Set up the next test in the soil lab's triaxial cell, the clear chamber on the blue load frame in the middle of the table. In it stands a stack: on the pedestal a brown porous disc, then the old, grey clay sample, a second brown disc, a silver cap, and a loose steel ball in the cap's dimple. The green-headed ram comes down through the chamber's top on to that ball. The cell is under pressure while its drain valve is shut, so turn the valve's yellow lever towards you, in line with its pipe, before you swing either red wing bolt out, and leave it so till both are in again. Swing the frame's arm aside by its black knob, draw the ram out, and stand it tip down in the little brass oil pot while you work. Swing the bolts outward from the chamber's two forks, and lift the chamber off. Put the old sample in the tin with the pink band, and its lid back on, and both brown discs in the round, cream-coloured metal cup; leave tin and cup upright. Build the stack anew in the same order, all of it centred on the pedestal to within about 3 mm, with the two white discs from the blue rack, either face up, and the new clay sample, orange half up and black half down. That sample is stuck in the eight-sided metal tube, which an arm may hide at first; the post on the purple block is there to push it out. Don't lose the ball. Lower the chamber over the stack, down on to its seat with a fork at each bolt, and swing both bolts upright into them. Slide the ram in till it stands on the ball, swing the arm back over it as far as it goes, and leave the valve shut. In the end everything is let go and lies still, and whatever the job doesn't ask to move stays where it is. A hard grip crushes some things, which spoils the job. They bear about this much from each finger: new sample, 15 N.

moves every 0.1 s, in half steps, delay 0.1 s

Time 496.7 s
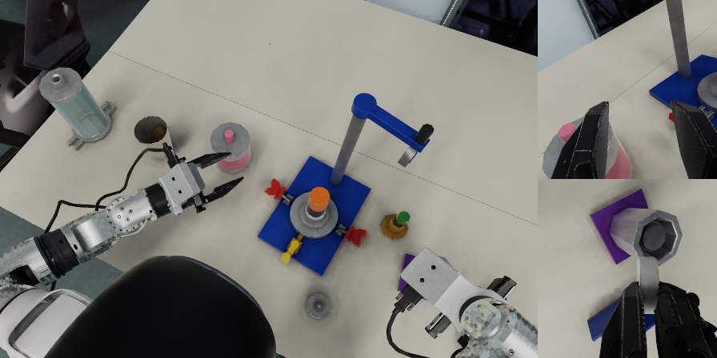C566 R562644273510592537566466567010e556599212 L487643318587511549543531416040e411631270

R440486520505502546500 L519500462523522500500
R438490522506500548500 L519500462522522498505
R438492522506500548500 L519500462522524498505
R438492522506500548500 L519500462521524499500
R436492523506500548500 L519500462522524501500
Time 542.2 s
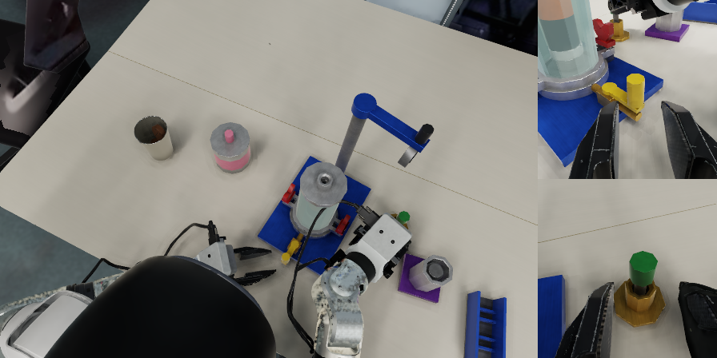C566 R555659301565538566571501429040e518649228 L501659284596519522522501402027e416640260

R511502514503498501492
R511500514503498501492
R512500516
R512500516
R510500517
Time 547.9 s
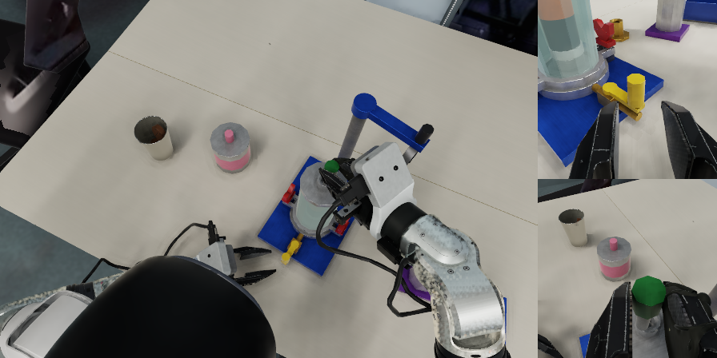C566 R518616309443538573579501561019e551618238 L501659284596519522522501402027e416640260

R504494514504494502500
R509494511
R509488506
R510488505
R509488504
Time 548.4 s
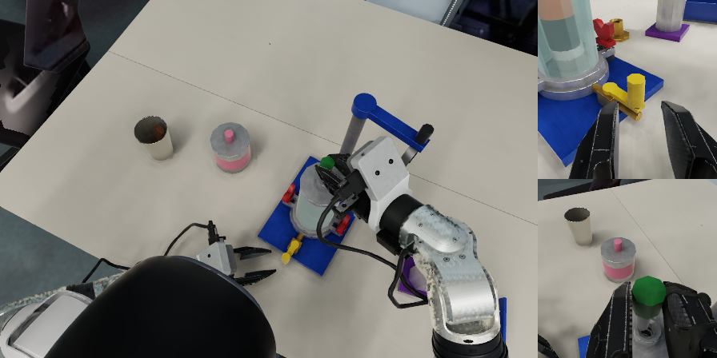C566 R517617310440537570576501565019e551618239 L501659284596519522522501402027e416640260

R511488503
R511488503
R511488503
R507492503
R503496501
hold
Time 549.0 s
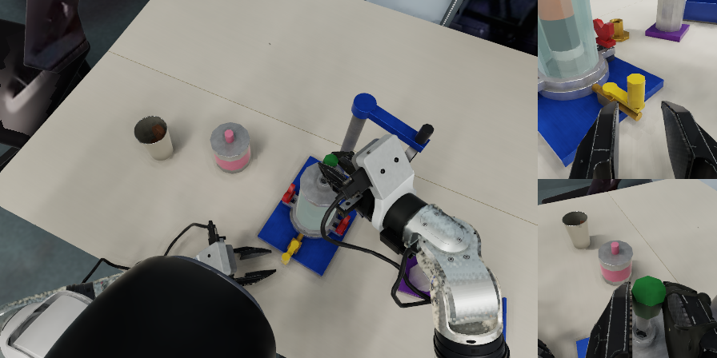C566 R518616311440536572577501564019e551618239 L501659284596519522522501402027e416640260

hold
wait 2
R500512500
R500526500
R500534500
R497532499
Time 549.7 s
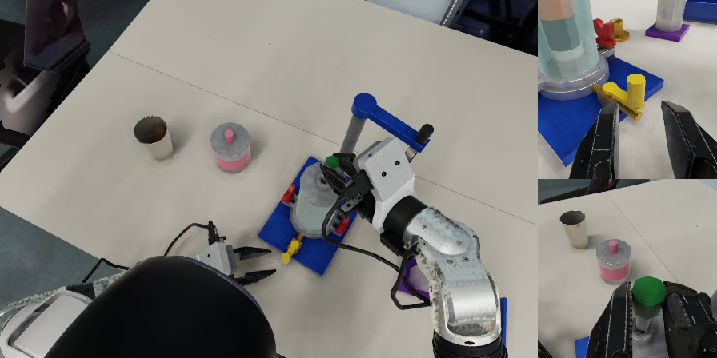C566 R519618311441535572578501563019e551619238 L501659284596519522522501402027e416640260

R496526500
R497518499
R497516499
R497516499
R497520499
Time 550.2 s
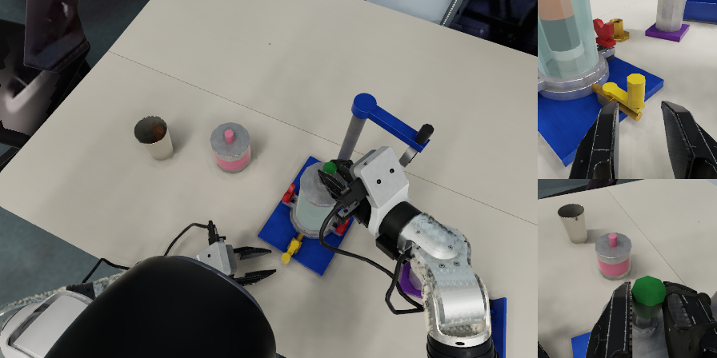C566 R519622311440535572577501563019e550622236 L501659284596519522522501402027e416640260

R497522499
R497520499
R497512499
R497508499
R499506498
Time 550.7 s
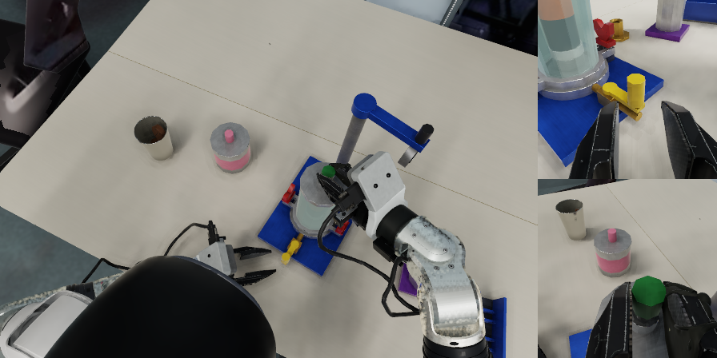C566 R519624311441535572577501563019e550623235 L501659284596519522522501402027e416640260

R499506498
R499506498
R499504498
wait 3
R500502500499498498519
R498502501499498498519
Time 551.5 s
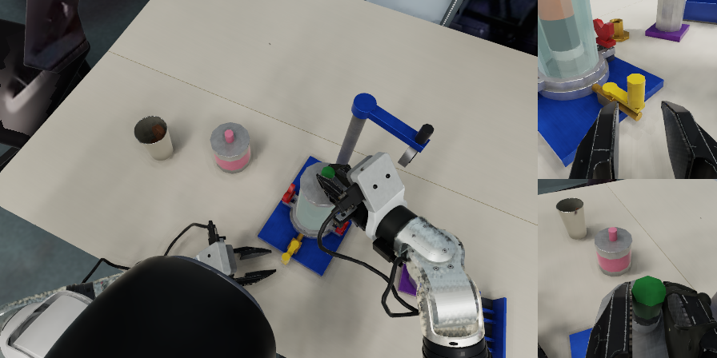C566 R518625311440536572577501564022e550623235 L501659284596519522522501402027e416640260

R500500500499500498512
R501496502
R501496502
R501494502
hold
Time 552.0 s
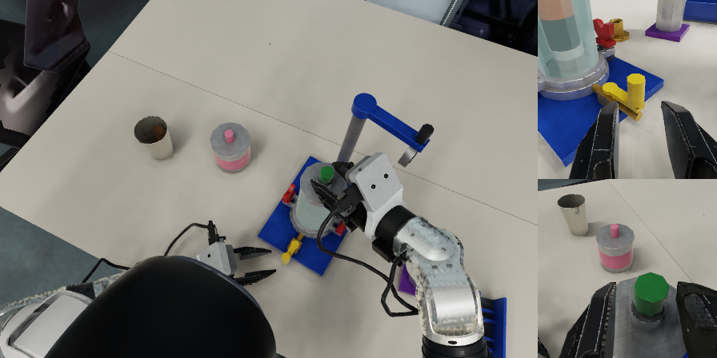C566 R518626310440537571577501564037e550623235 L501659284596519522522501402027e416640260

hold
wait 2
R510494489
R519490477
R522486468
R517486463
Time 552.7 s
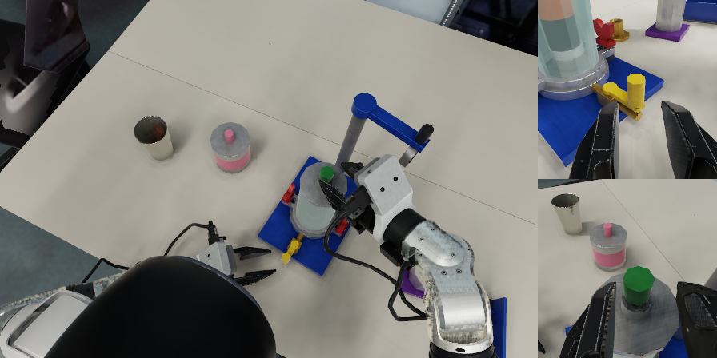C566 R521624309442537573578499563037e551622233 L501659284596519522522501402027e416640260

R528466469512500512500
R540446473527506521500
R552426478537510526495
R555420478539512525495
R556422480539512525494
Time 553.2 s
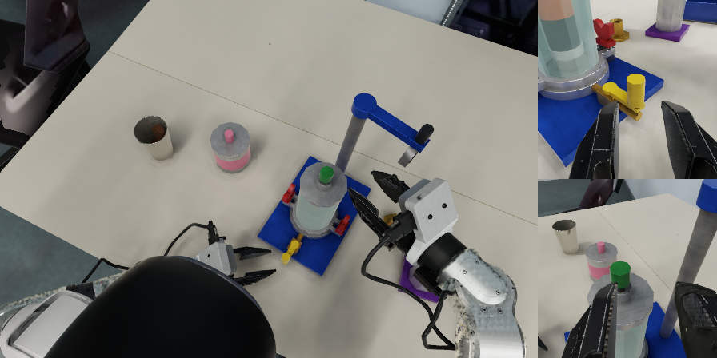C566 R530615303443520580581499558034e552624225 L501659284596519522522501402027e416640260

R560428482539514525500
R557448498539512525500
R553470510536512525500
R541490513525510518500
R530506514516508511500
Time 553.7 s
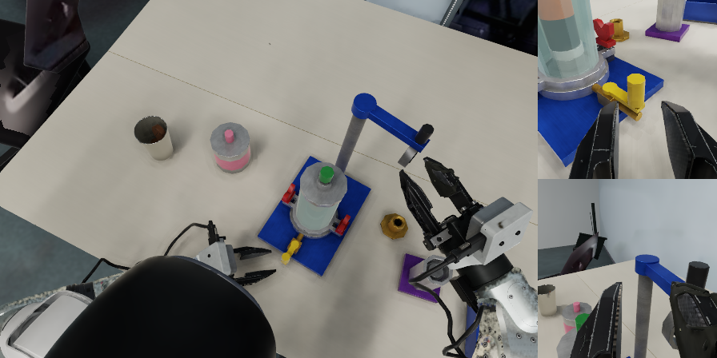C566 R542602302451486586587499549030e549629223 L501659284596519522522501402027e416640260

R522512517511504507500
R517516520510502508500
R512514516508502505500
R508512514505500504500
R505512511505500504500
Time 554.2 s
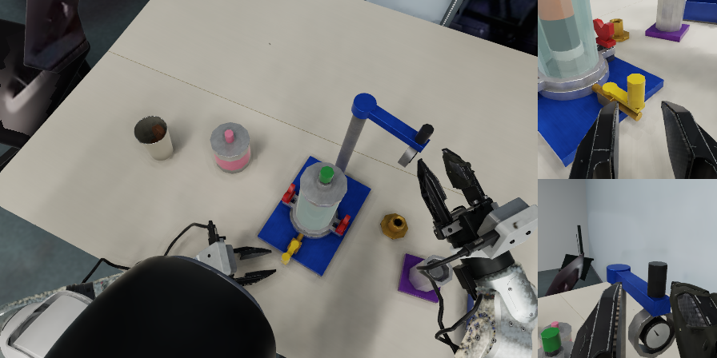C566 R548603306457475587590500544030e547632227 L501659284596519522522501402027e416640260

R503512512505500504500
R503514512507500503500
R502510511
R497508507
R492506502
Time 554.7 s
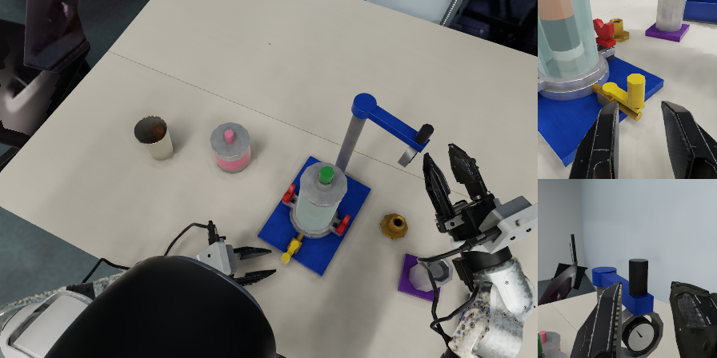C566 R551604308460470587591500542030e545633229 L501659284596519522522501402027e416640260

R488508500
R488506500
R491504501
R493504500
R496502500
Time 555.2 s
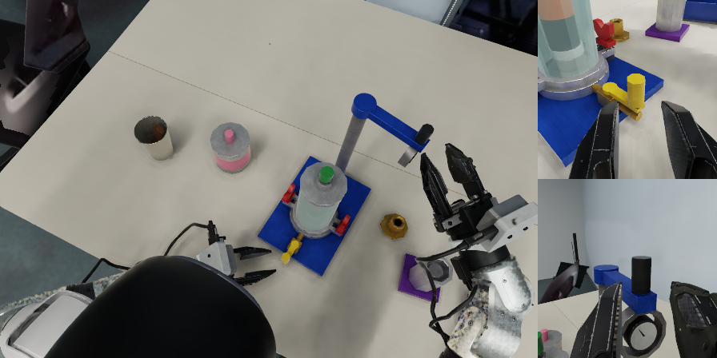C566 R550605308459470586590500543030e545633230 L501659284596519522522501402027e416640260

hold
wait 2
R492494514 L518502506
R485488528501500502500 L534506510
R482486539 L544512511500498500494
R488490542 L544518511498498501494
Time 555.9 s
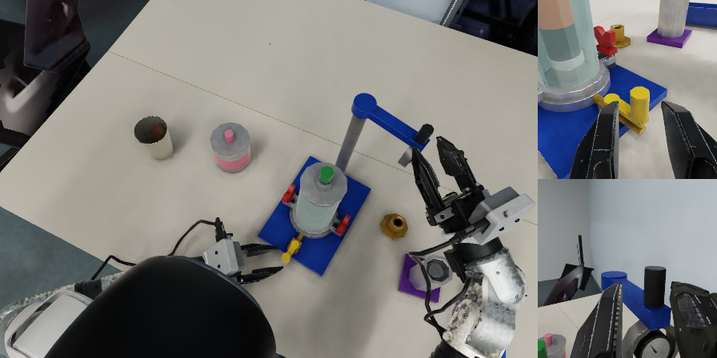C566 R547603311457469585589499545030e545633232 L505658285596517522522501402027e418642261

R496498531 L529512506499500503483
R502504518 L511512503499500503486
R507504507 L501506497499500503493
R505500504 L500504500
R505500504 L500504500
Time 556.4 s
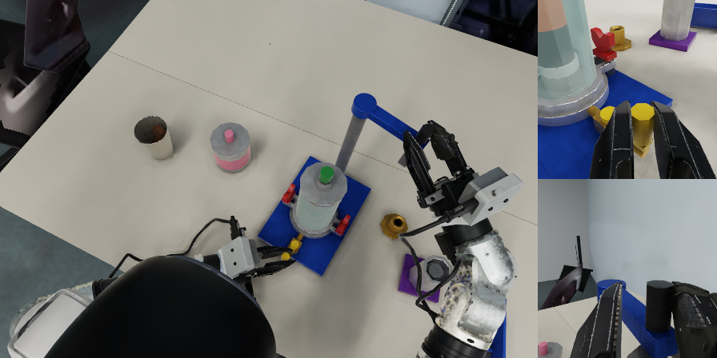C566 R545602315457469585589500545030e544632235 L510660286596517522522501403013e423645262

R504500502 L500504500
R487500489498504501500 L500504500501500502504
R472500477498508501500 L500504500
R454498467500510500500 L494504506
R447492467503510501500 L486504511
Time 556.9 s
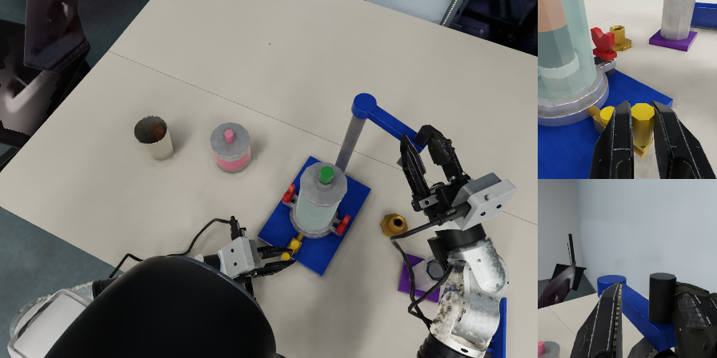C566 R544603313463471588592501539030e543634232 L510660286596517522523501403013e422645262

R443494472503510501500 L481504519
R438494475503508501500 L480502524
R436498483500510500500 L485504528
R437500489499512498500 L487504532
R440500497499514498500 L490504534
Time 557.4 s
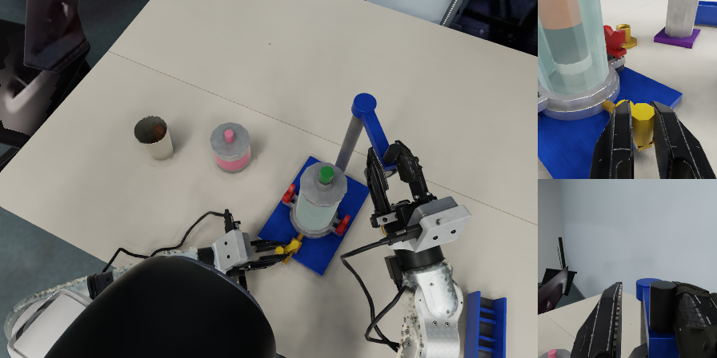C566 R533602309472469591595502530030e539640227 L507660289596517521521502402013e421644264

R444502501500512500500 L494502536
R458502500500508500500 L498504527
R466504502500506500500 L502504518
R470504504499506498500 L501504513
R468504505500504500500 L501504513
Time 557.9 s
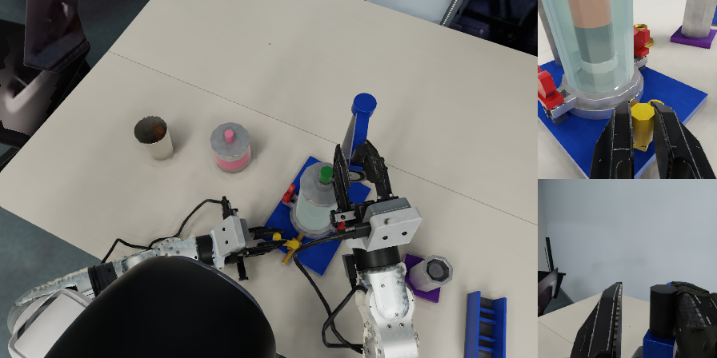C566 R524602309480469593598502522030e535643228 L506660295596517523523502403013e422644266

R476504503499504498500 L502502511
R479504504 L502502508
R479504504499502498500 L502502508
R477502505 L502502508
R477504505500502500500 L504502510
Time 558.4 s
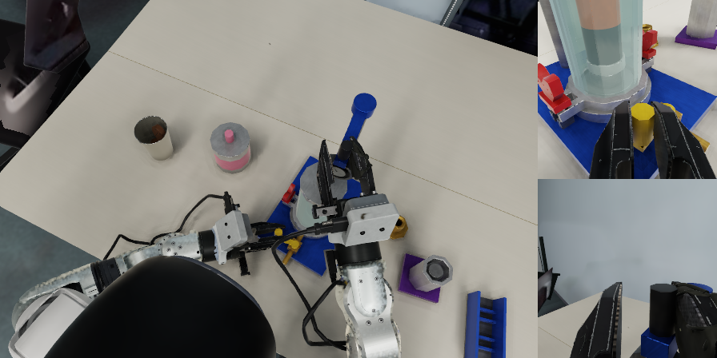C566 R520602311483470594598501518030e532644230 L507660297596517523523502403013e423644267

R479504504 L502504508
R485502502 L501502506
R488502500 L500502504
R490502499 L500502504
R492502498 L500502504
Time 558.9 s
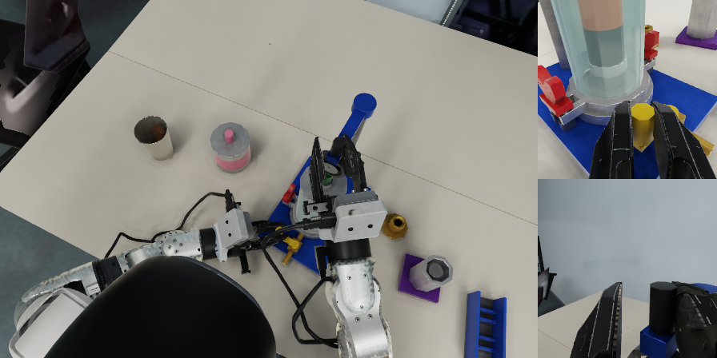C566 R518602311485470594599501516030e531644231 L507660297596517523523502403013e423644267

R492502498 L500502504
R492502498 L500502504
R492502498 L500502504
R494502499 L500502504
R496500498 L500502504
R496500498 L500502504
R496500498 L500502504
L500502504
L500502504
L500502504
R506500501 L500502504498500501514
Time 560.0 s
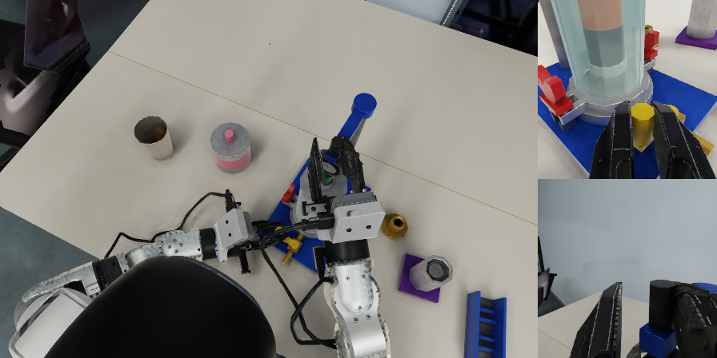C566 R518602311485470594599501516030e531644231 L507660297596517523523502403013e423644267

R514500503 L500502504498500501514
R516504488 L502494503501500497509
R517510473 L502490503
R517512463 L487490498
R513504459 L471492494
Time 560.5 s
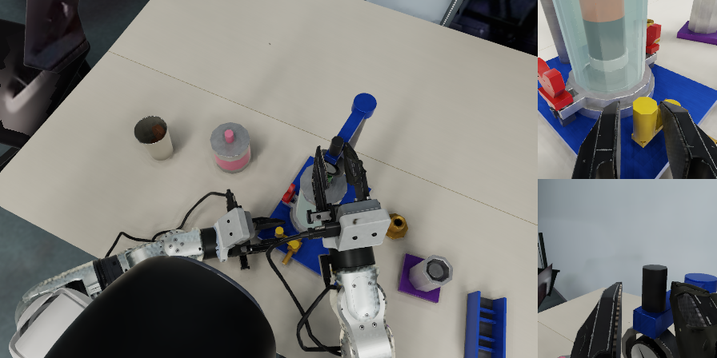C566 R519605309483471594598501518030e531645228 L507661298596519523523501403025e423644267

R511502460503502501517 L461490491
R510504463503502501517 L460486489
R511504468502502499528 L460474489501500497530
R510504470502502499519 L464466491501500497530
R509502476502502499510 L470462493501502497517
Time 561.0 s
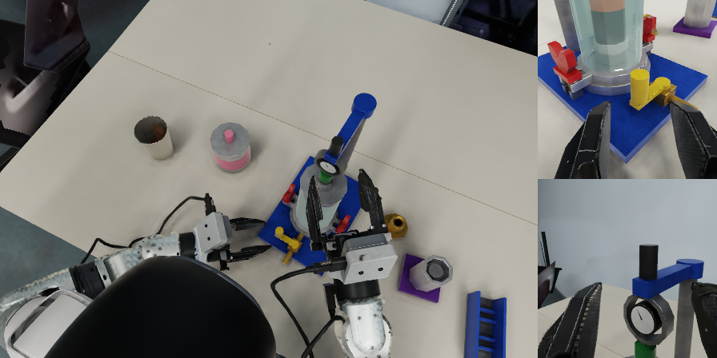C566 R520607301483471594598501518059e531646219 L498659295595520523523501403045e417640264

R509500485 L482474497
R509500488503502501519 L485478498502500499529
R510500489501502502518 L485480498502500499529
R509502488500504500510e508494483 L482482497500500500517
R508502490 L485484498
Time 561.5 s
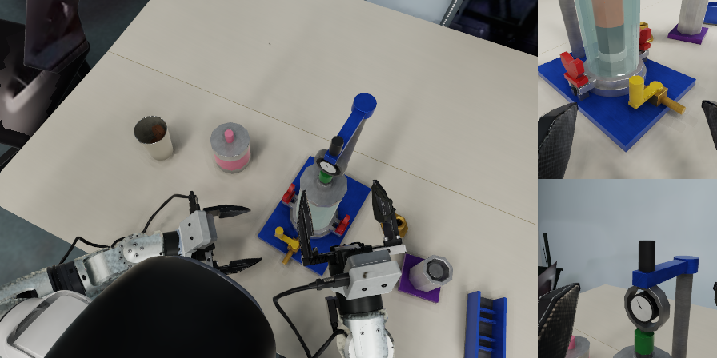C566 R521607297483470594598501518082e530646214 L494655294596519522523501403081e412635263

R506502491 L486486497
R509502492 L486486497
R511504491 L486484497
R512504493 L490488499
R510502496 L494492499
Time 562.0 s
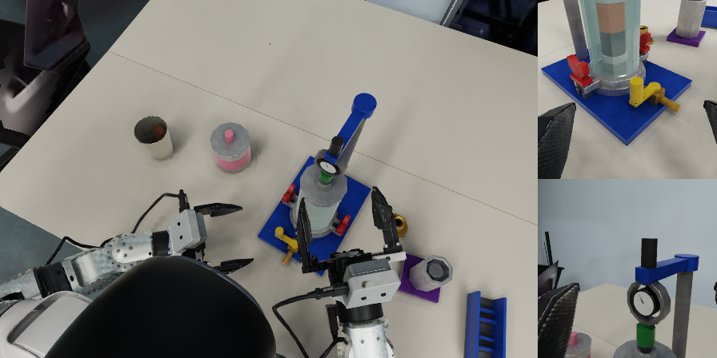C566 R521608295483470594598500518083e531645212 L491652294595519523523501403083e409632262

R509500499 L497496499
R509500499e510494496
R509500499e510494496
R507502500
R508500502
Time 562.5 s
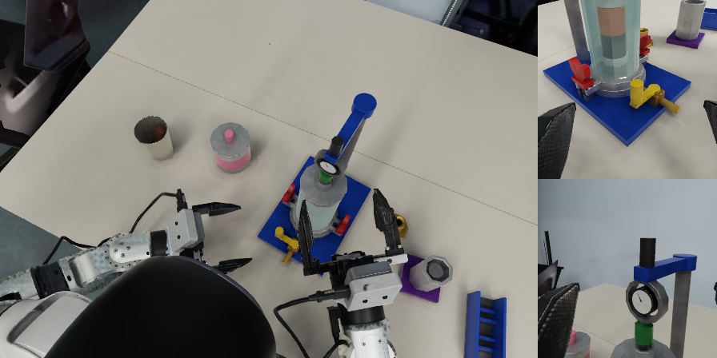C566 R521608295483470594598500518083e532645211 L490651294596519523523501403083e409631262

R506502501
R506502501
hold
hold
hold
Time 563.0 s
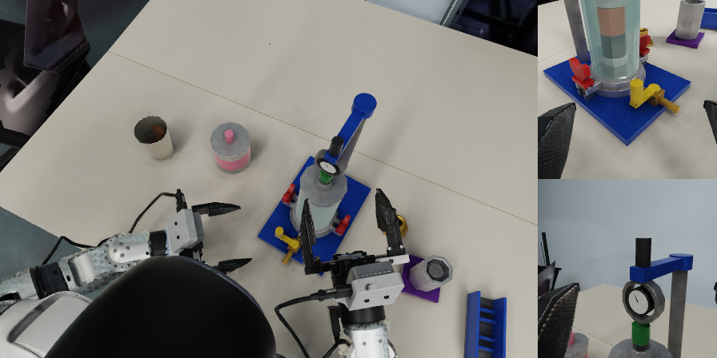C566 R522608295484470594599501517083e532645211 L490651294596519523523501403083e409631262

hold
hold
hold
hold
hold
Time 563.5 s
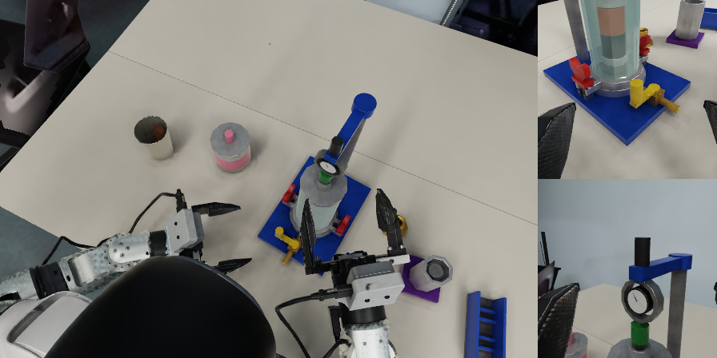C566 R522608295484470594599500517083e532645211 L490651294596519523523501403083e409631262

hold
hold
hold
hold
hold
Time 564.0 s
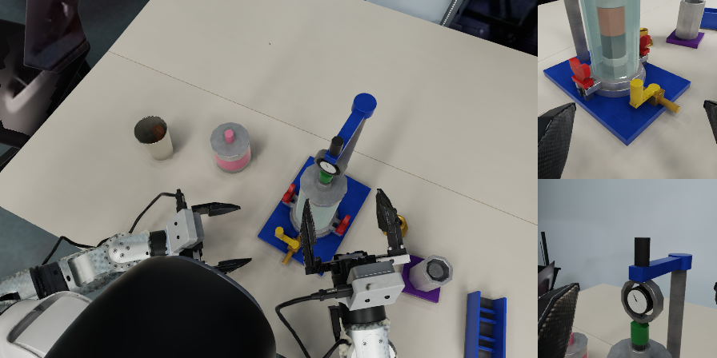C566 R522608295484470594599500516083e532645211 L490651294596519523523501403083e409631262

done
